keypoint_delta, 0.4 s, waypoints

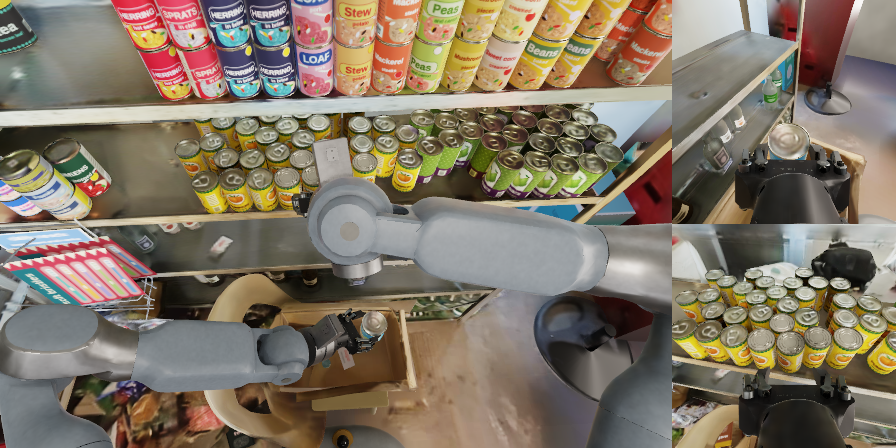R -28 533 381, -16 75 64, 97 1 23, 66. L 96 874 219, 65 67 35, 48 0 -88, 61. Camera 1193, 0 86 51, 100 0 0

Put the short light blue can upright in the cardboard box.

R488515529517496510495496498 L509562504494501510505501491
